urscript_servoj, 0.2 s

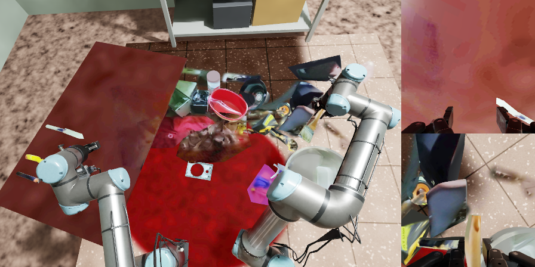R joints 60 -59 57 -86 -90 -175, 676 -487 282, -2 1 -100, -57 -82 1, 27. L joints 108 -104 103 -124 -87 -5, 447 558 431, 52 24 -82, -42 91 0, 62. Camera 146 -2 1266, 40 9 -91, 3 -100 -8
servoj([1.0444, -1.0320, 0.9950, -1.5093, -1.5709, -3.0577]) # right
rq_move(175) # right
servoj([1.8922, -1.8194, 1.8014, -2.1666, -1.5114, -0.0810]) # left
rq_move(75) # left

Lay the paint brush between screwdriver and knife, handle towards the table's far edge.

servoj([1.1708, -1.1973, 1.1816, -1.5554, -1.5756, -2.8289]) # right
rq_move(255) # right
servoj([1.7512, -1.9107, 1.8450, -2.1182, -1.6559, 0.1224]) # left
rq_move(74) # left
